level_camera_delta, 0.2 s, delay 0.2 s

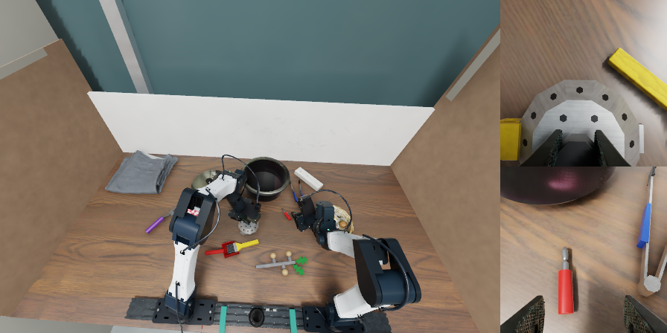R 229 804 450, -34 60 72, 91 0 42, 47. L 13 810 411, 43 86 -26, -56 3 -83, 20. Camera 882, 2 74 67, 100 -2 0

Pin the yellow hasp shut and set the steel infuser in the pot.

R495503489503494501499 L496504498498499502488
